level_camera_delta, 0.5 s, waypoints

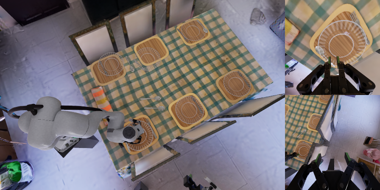R 289 1011 -163, 31 88 37, 76 1 -65, 88. L -74 1332 86, 0 100 0, 98 0 -20, 24. Camera 1412, 0 96 29, 100 0 0

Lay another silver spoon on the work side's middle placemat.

L558505617500582501502
